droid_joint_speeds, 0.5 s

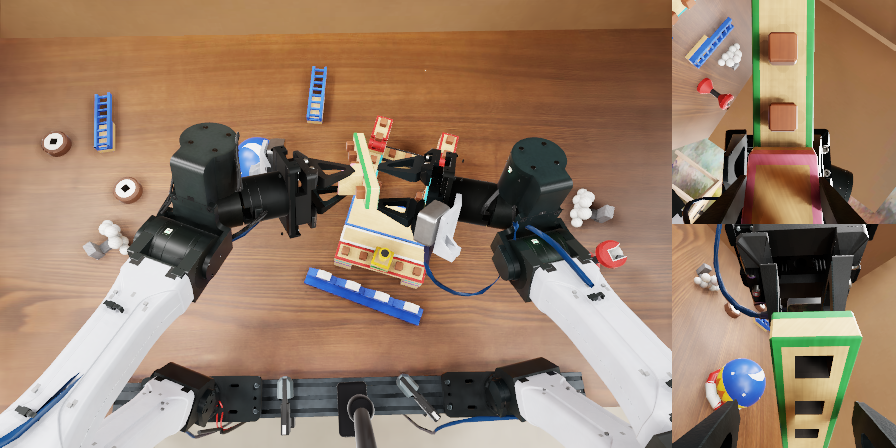R joints 12 71 36 20 -62 -68, 281 -39 258, 26 96 -13, 59 -5 81, 56. L joints -21 71 47 -1 48 -102, 283 10 270, 30 -92 -27, 57 -6 82, 31. Camera 61 29 780, 30 -1 -95, -2 -100 0

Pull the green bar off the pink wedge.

[0.07, 0.04, -0.01, 0.09, 0.06, 0.02, 0.39, 0.00, 0.00, 0.00, 0.00, 0.00, 0.00, 1.00]
